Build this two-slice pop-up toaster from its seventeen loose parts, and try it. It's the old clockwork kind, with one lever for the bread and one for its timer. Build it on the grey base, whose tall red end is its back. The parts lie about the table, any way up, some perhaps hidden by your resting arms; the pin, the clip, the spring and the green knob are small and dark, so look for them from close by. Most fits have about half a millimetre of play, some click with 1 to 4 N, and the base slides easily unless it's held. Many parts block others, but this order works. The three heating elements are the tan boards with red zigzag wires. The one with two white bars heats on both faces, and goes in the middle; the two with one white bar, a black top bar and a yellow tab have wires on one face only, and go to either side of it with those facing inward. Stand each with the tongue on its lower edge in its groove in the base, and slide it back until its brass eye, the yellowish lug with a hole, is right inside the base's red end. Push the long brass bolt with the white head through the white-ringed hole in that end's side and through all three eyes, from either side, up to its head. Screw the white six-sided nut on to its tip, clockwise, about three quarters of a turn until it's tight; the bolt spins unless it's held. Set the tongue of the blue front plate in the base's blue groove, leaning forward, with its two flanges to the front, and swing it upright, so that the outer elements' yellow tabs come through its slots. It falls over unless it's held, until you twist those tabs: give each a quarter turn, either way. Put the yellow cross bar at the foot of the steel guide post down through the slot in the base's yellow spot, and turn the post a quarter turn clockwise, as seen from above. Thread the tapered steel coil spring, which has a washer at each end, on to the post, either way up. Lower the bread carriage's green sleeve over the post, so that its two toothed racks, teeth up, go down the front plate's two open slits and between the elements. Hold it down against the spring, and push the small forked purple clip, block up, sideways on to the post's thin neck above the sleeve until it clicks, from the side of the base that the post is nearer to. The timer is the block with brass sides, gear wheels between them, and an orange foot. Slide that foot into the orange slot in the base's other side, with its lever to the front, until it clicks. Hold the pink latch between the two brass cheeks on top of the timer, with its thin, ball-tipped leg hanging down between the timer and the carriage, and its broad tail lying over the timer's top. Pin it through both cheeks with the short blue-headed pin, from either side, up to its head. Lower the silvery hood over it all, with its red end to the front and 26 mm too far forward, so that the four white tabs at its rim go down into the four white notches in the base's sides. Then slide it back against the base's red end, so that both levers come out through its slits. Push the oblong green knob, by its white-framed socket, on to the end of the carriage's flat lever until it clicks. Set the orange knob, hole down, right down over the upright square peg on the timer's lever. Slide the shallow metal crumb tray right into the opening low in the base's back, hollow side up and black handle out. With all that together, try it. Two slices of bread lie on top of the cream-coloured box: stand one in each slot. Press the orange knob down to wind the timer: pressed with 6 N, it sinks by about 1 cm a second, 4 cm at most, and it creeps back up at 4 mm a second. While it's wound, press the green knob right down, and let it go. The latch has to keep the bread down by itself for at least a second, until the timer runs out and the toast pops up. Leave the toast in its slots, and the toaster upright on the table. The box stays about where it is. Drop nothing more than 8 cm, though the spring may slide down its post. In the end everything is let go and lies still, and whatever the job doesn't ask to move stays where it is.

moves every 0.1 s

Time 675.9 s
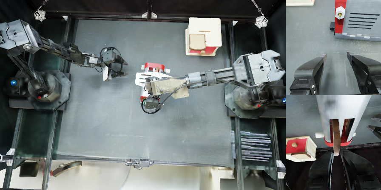C575 R508716330506587549401498515010 L477747347588548500500499400041

R503518501501501498491
R502517501
R502515500500500497491
R503514500500499496491
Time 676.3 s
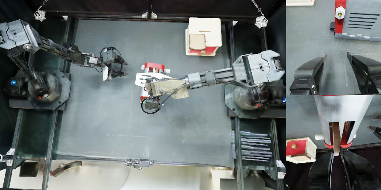C575 R508718330505587549401497516010 L477747347588548500500499400041

R503513500500500496491
R503512501500500497491
R502511501
R503511501500500497491
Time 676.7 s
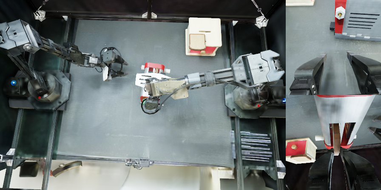C575 R508719330505587549401497516010 L477747347588548500500499400041

R503510501501500497491
R503510501501500497491
R503510501500500497491
R503510501500500497491
R503510500500500497491
R503510500500500497491
R503510500500500497491
R503510500500500497491
R503510501501500497491
R503510500500500497491
R503508500
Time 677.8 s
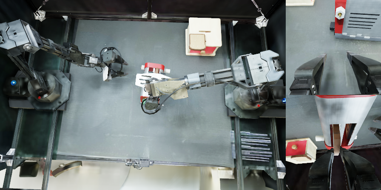C575 R509719330506587549401498516010 L477747347588548500500499400041

R502508500
R502508501
R502507501
R502507501
R502507501
R502507501
R502507501
R502507501
R501506500
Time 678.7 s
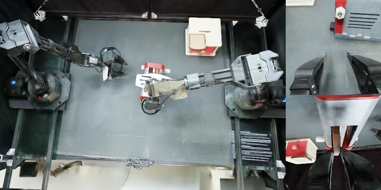C575 R509721330507587549401499516010 L477747347588548500500499400041

R501504501
hold
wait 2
R499499501501500500514
R498496501501499500510
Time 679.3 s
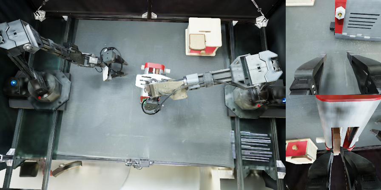C575 R509721330507587549401499516012 L477747347588548500500499400041

R497489496500499500507
R497483492
R496478488
R496477485
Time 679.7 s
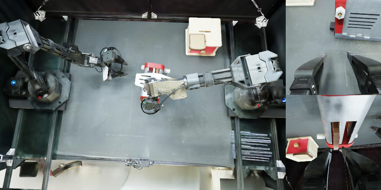C575 R509717329508587549401500517020 L477747347588548500500499400041

R500474480500498500500
R505472478501498498500
R527477483505495491500
R548483488508492485500
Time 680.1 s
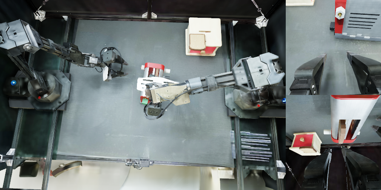C575 R514711324514584552401508515020 L477747347588548500500499400041

R564497499510489480500
R569509508511487478500
R569520513513485472511
R567525515514482466511
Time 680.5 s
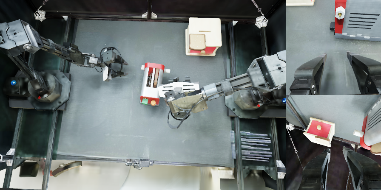C575 R538715327530569566407537503027 L477747347588548500500499400041

R559526514515480461507
R552525513515479459500
R541520517516480457500
R531517520516480456500
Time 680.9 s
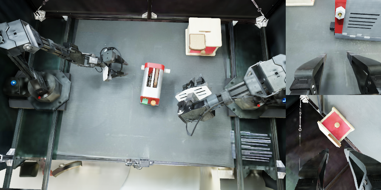C575 R556724332539539583437577493031 L477747347588548500500499400041

R513514530516481456500
R499513537515482457500
R490512544512486463500
R488511549509490470500
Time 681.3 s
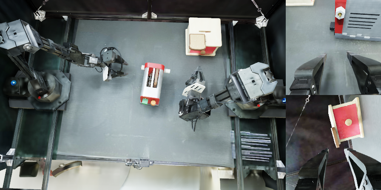C575 R555728345532509594481598497031 L477747347588548500500499400041

R493508546506494480500
R499506541504496486500
R503503531502498491500
R506502524501499494500
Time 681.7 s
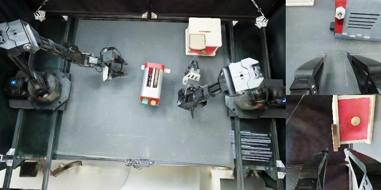C575 R555730357529502596494600500031 L477747347588548500500499400041

R505500513501499496500
R503500505501499496500
R502499501501499497500
R502499501
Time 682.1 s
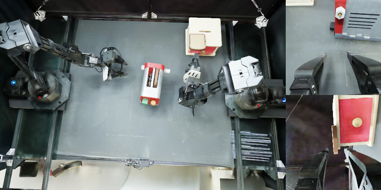C575 R555731360529502596495600500031 L477747347588548500500499400041

R502499501
hold
R502499501
hold
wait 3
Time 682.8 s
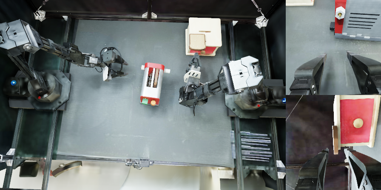C575 R556730360528501596498600500031 L477747347588548500500499400041

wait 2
R501501502499500500500
R501502504497500499500
R501502506
R501500508
R501499506
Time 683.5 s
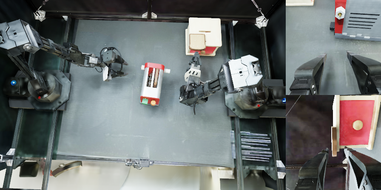C575 R556731362529502596500600498031 L477747347588548500500499400041

R501498506
R501498507
R500498506
R500498504
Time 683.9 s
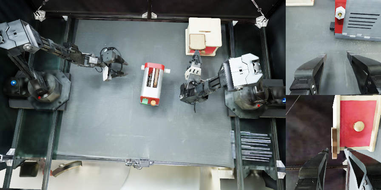C575 R557731364529502596500600498031 L477747347588548500500499400041

hold
hold
hold
hold
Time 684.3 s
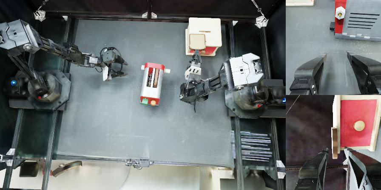C575 R557731364528502596500600498031 L477747347588548500500499400041

hold
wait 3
R501500502
R502499504499501500500
R502499506
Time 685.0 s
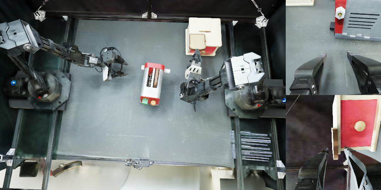C575 R557731365529503596499600497031 L477747347588548500500499400041

R502500507
R502500507
R502500507
R502500506
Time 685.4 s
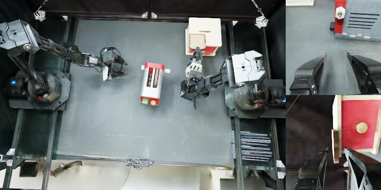C575 R558731368529503595499600497031 L477747347588548500500499400041

R501500505
R501500503
hold
hold
